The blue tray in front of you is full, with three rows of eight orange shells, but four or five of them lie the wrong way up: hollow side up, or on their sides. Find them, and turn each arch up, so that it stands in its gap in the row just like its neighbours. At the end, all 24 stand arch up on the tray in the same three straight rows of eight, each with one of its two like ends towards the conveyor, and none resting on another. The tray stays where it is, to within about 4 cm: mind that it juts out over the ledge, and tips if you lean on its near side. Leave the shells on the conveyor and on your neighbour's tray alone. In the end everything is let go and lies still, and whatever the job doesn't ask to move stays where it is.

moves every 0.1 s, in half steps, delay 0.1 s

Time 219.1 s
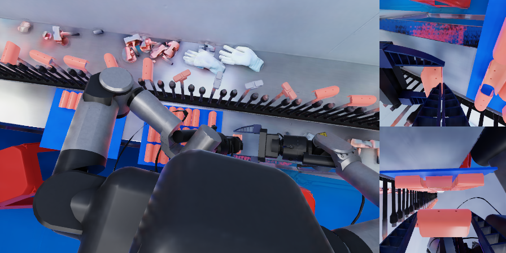C579 R536693273410541513486500401083e612614224 L537691274551585516414549511002e447626298

R500500500500500500489
R500500500500500500493
R500500500500500500493
R500500500500500500493
L500502500500498500514
L500502500500498500511
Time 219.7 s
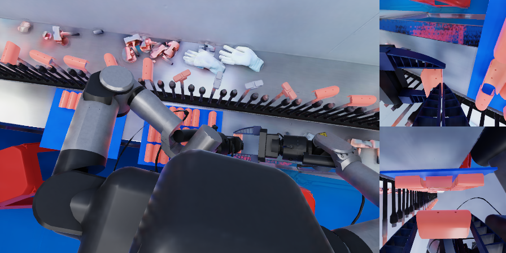C579 R536693273410541513486500401075e612614224 L537691274551585516414549511003e448625299

L494492501500500500508
L488480503e496472511
L493472504502500502533e507460513
L498472502503500505533
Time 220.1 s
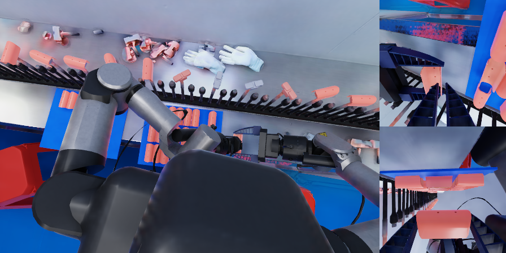C579 R536693273410541513486500401075e612614224 L535690274550585515413549510018e448622299

L500472502503500505520
L504468501503500503500
L504470499503502505500e526450507
L506470499e528442506
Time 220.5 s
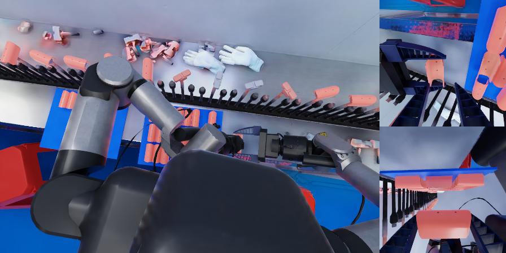C579 R536693273410541513486500401075e612614224 L535685274546587517411545511044e451616301

L504480501502502502500
L500484502503500503500
L500482502
L504478501502500502500e520456500
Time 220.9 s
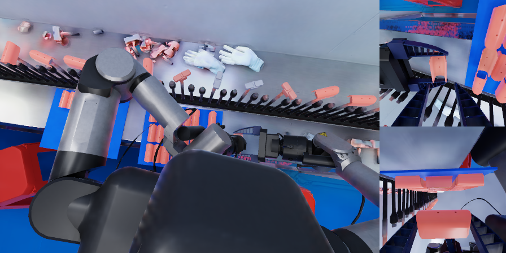C579 R536693273410541513486500401075e612615224 L535681274543588517410542512044e455608302

R500500500540482496490 L502484500e516452501
R500500500581464489490 L499486504
R500500502594458488490 L495488503
R498498502594458488490 L497488503
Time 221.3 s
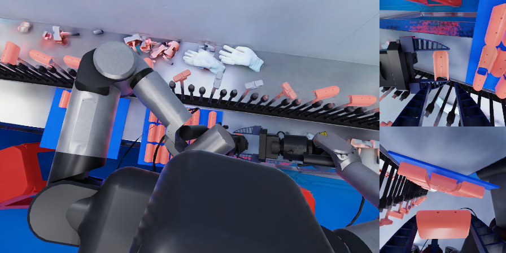C579 R536693273410541512505538408075e612616223 L535678274543589518410541513044e457601302

R498500502554478493490 L500490502e504474499
R498500500552478493490 L498490502e506468499
R500500498578464489490 L497490503
R498498502554476495490 L497492503
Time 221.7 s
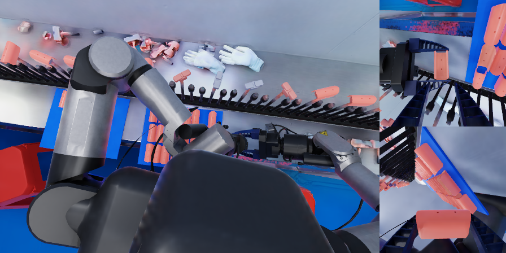C579 R537693273410541513527577443075e612618221 L534677274543589518410541513044e456598302

R497498503556476494490 L498494500
R498502500581464489490 L500492500
R496498501592458488490 L502494500e505482497
R498498498594458488490 L502498502e507482496
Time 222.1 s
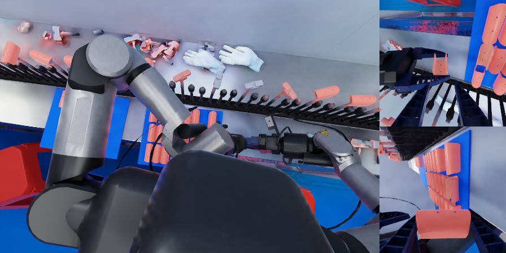C579 R537693273410541513541591498075e611620219 L534676274543589518410541513044e456596302

R498498500583464488490 L502504502
R496498501572468491490 L502504502
R496498501560472493490 L504504499
R496498501560472493490 L504506499
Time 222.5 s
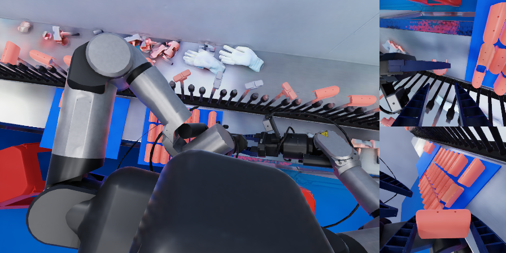C579 R537693274410541512540570559075e611621215 L534676274543589518410541513044e457595302

R498500500568470492490 L506508499
R498498500560474493490 L506506499
R498498498560474493490 L503506497
R496498499568470492490 L503506497
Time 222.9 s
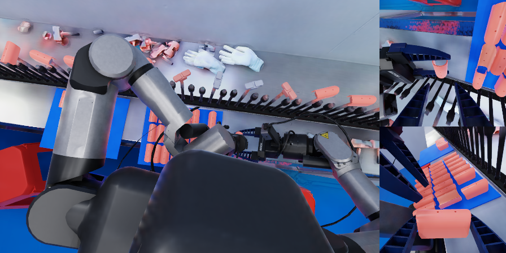C579 R537693274410541512527532591075e610623213 L534678274543589518410541513044e458595302

R496498499560474493490 L503506497
R498498500528488496490 L504502499
Le506494499
hold
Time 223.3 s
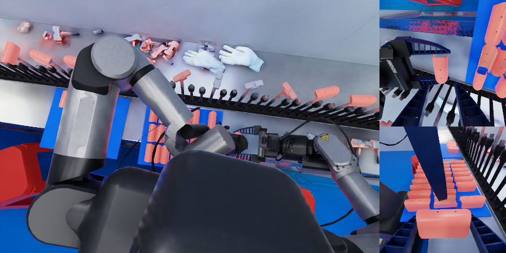C579 R536692273410541513514501599075e610625210 L535678274543589518410541513044e458596301

hold
hold
hold
L506508499
L510516498
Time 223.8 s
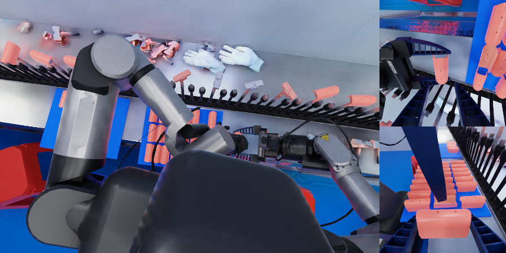C579 R536692274410541513514501599075e610625210 L535679274543588518410541513044e459596301

L509520496
L509520496
L510520498498500502500
L510522498
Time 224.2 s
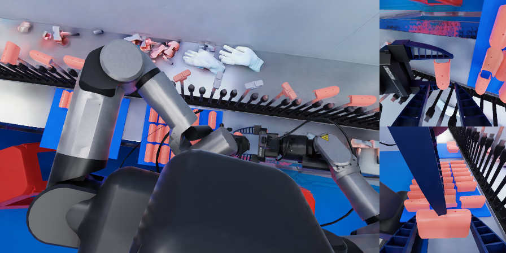C579 R536692274410541513514501599075e610625210 L537682274543589518410541513044e461598301

L510524498
R500500500500500500504 L509526496
L507522496
R500500500500500500490 L507520496
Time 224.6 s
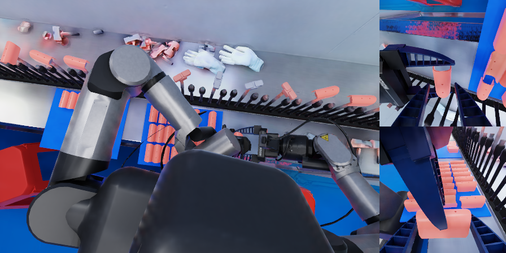C579 R536692274410541513514501599075e610625210 L539687273542589518409540512044e463601300

L506514499498500500494
L502510498498500500494
L500504498500500500484
L500502498500502500487
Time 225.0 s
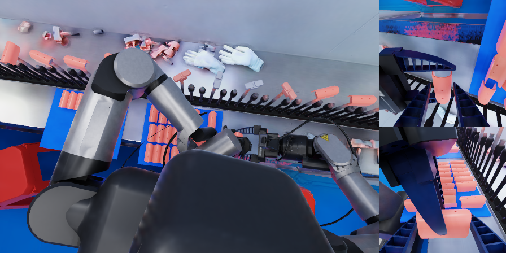C579 R536692274410541513514501599075e610625210 L540689273542589518409540512036e464603299

L500502500500502500493
hold
hold
hold
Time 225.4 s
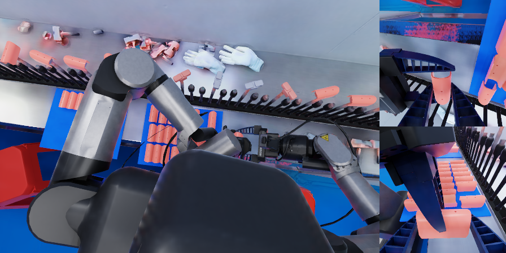C579 R536693274410541513514500599075e610625210 L540689273542589517409540512030e464603299

R498500500500500502525 L500500500500500500506
R498500500500500502525
R498500498500500500518 L494492501
L488486503
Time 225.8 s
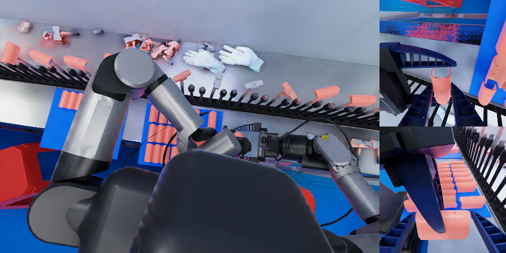C579 R536692274410541513514500599097e609625210 L540689273542589517409540513030e464603300

L489486504
L491488504
L491488504
L491488504
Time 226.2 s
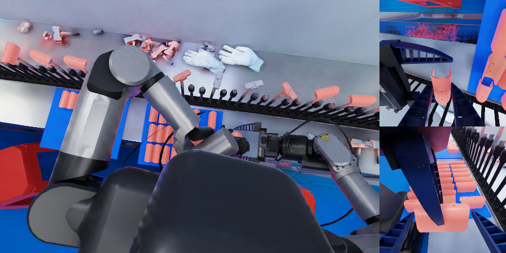C579 R536692274410541513514500599099e609625210 L538687273542589517409540513030e462601300

L491488504
L491490504
L493490506
L493492506
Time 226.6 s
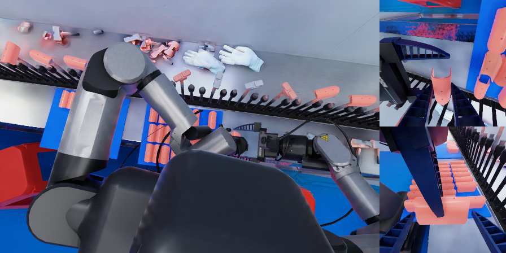C579 R536692274410541513514500599099e609625210 L536685273542589517409540513030e461600301

L495492503
L495492503
L495492503
L495494505
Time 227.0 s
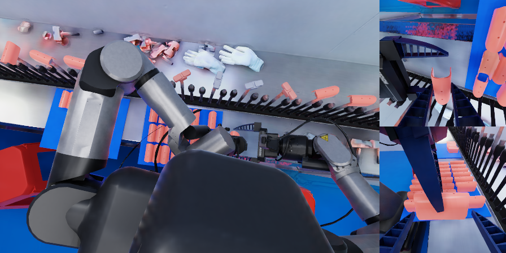C579 R536692274410541513514500599099e610625210 L535684273542589517409540513030e460599301

L495494503
L495492503
L495492503
L495492505
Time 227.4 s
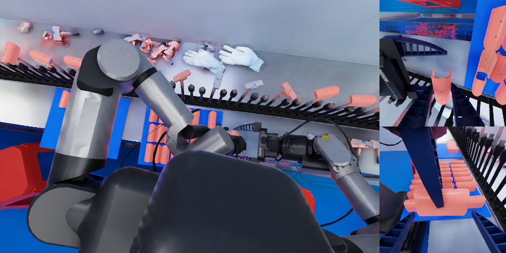C579 R536692274410541513514500599099e610625210 L535683273542589517409540513030e459598301

L495492503
L495492503
L495492503
L497494505
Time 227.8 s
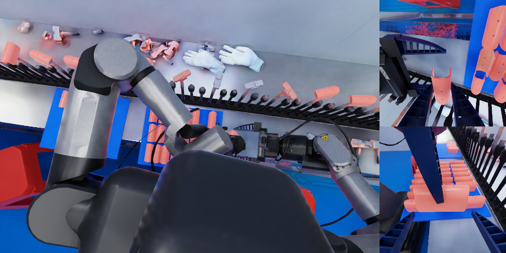C579 R536692274410541513514500599099e610625210 L534682274542589517409540513030e458597302

L498496502
L498498502
hold
hold
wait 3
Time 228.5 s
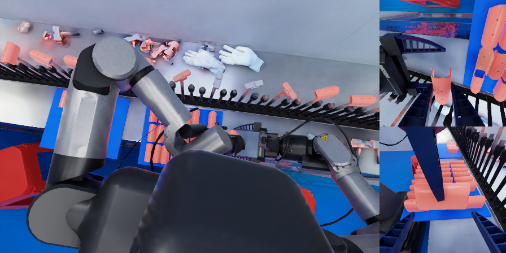C579 R536692274410541513514500599099e610625210 L533681274542589517409540513030e457597302

hold
L491512514501500506500e498500500
L469540546506498519500e500500500
L440568582510496537500e500498500
L416580604508496547500e502498500
L410574605506496546500e500496500
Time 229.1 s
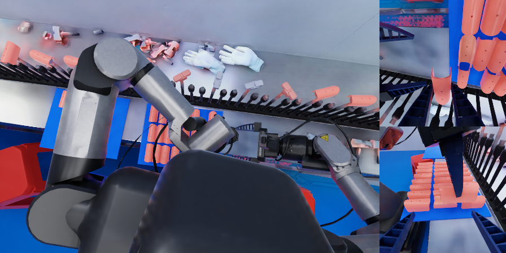C579 R536692274410541513514500599099e610625210 L524691285525594522403522513030e457597302

L419556591504496536500e500498500
L447532558501496522500e500498500
L479514525500498508500e500500500
L497504507
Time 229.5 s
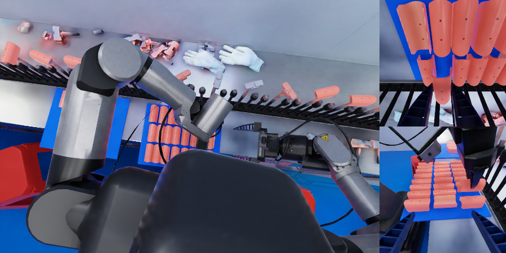C579 R536692274410541513514500599099e610625210 L511700300503597524401501511030e457596302

hold
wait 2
L498508500502498500500
L497514497
L498522492
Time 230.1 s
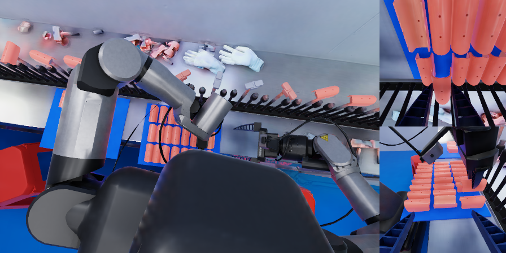C579 R536692274410541513514500599099e610625210 L511701301503597525401501510030e457597302

L498524492e490540502
L499524496e486544503
L501524494
L500522498
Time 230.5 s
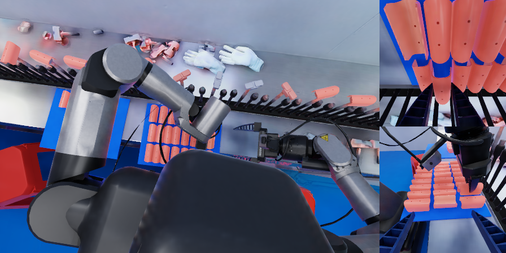C579 R536692274410541513514500599099e610625210 L511705300503597525401500511030e456603302

L501524496
L499516496e492528500
L501510496e490526500
L501506496
